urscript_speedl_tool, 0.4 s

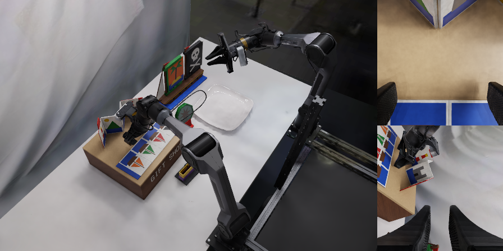R 83 827 957, -88 15 -44, -31 -90 32, 17. L -200 1006 737, -29 94 18, 54 0 84, 90. Camera 1158, 0 79 61, 100 0 0

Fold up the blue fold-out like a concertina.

speedl(in_tool([0.001, 0.000, 0.000, 0.00, 0.01, -0.01]), a=5) # right
rq_move(210) # right
speedl(in_tool([-0.028, 0.000, 0.066, 0.00, 0.01, 0.00]), a=5) # left
rq_move(23) # left
